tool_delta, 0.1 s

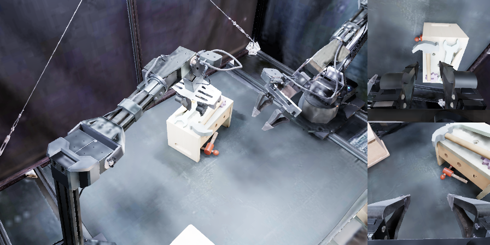R 231 747 688, -66 67 -32, -26 19 94, 63. L 33 670 658, 16 96 23, -82 0 57, 33. Camera 906, 0 74 67, 100 0 0

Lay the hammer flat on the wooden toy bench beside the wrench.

done
